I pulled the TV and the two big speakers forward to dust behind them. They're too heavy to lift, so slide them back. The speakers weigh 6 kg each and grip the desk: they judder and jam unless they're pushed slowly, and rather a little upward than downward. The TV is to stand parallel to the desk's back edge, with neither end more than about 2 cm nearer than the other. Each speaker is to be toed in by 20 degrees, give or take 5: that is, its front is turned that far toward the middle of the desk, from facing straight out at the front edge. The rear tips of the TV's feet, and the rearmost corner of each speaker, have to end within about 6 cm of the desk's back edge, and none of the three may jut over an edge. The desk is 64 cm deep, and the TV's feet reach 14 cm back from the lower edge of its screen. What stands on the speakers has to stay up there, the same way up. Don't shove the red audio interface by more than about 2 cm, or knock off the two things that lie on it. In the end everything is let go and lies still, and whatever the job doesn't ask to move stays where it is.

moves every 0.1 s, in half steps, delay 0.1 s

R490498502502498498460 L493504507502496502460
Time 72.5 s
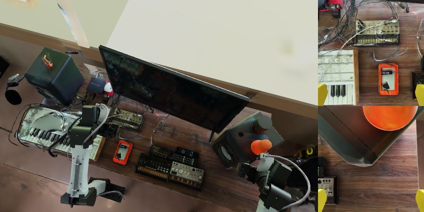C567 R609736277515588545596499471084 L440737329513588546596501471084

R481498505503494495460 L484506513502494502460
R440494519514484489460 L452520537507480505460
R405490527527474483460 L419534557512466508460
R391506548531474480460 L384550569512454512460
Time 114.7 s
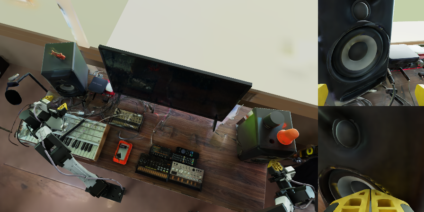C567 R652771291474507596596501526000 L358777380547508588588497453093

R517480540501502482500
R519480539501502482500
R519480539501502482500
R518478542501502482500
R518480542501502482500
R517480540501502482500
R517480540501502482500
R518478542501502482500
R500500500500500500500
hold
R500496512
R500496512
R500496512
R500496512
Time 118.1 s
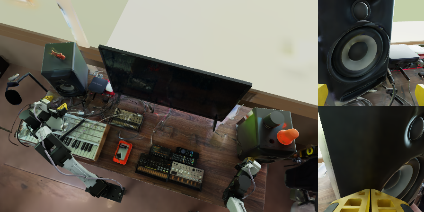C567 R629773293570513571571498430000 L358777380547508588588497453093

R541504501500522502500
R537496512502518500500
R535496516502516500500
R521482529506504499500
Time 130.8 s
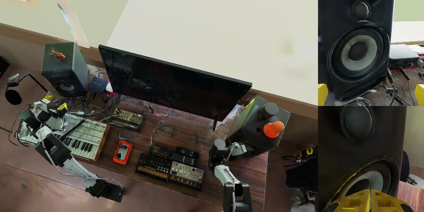C567 R622774309597510521521504402000 L358777380547508588588497453093

R488440626533460512500
R488440628533458512500
R489440630531456513500
R488440634531454513500
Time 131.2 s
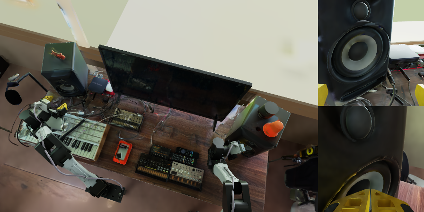C567 R621774310598509519519504402000 L358777380547508588588497453093

R500500500500500500500
R500500500
R508494497
R507494495
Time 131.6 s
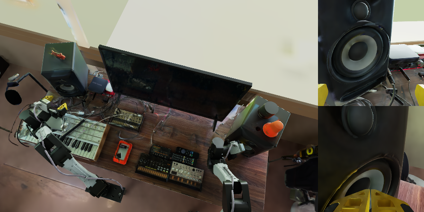C567 R621775310598510520520503402000 L358777380547508588588497453093

R503494493
R505494493
R505494493
R506492509504498501500
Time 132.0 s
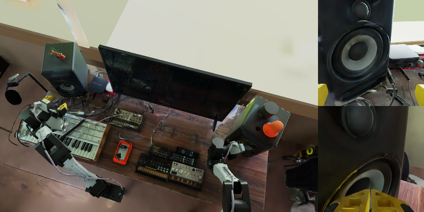C567 R621775310597510520520503402000 L358777380547508588588497453093

R506488523508498501500
R505480538511496502500
R506472554513494504500
R499460573524482508500
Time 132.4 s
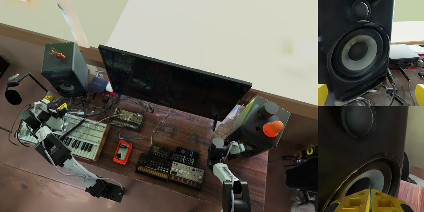C567 R621775310598509519519502402000 L358777380547508588588497453093

R495446594535470512500
R494446601535466514500
R490444605535464514500
R490444614537464514500
R489442620537462514500
R486440626535460514500
